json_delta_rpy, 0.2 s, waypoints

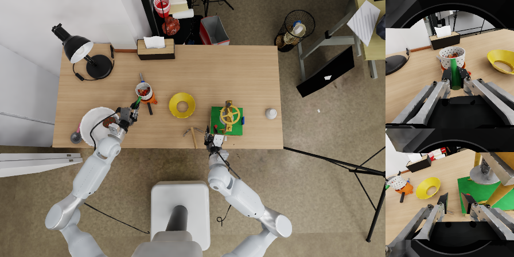R 604 -208 141, 82 6 -56, -10 -97 -24, 34. L 755 191 110, 85 -32 -41, -35 -94 1, 16. Camera 474 -110 1127, 13 0 -99, -2 -100 0

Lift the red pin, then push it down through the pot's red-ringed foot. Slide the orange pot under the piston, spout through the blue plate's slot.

{"right": {"position": {"x": -18.2, "y": -13.2, "z": -2.5}, "rotation": {"roll": -6.0, "pitch": -0.4, "yaw": 1.0}, "grip": 0.33}, "left": {"position": {"x": -7.1, "y": 1.4, "z": -21.5}, "rotation": {"roll": -1.1, "pitch": -3.5, "yaw": 0.1}, "grip": 0.00}}
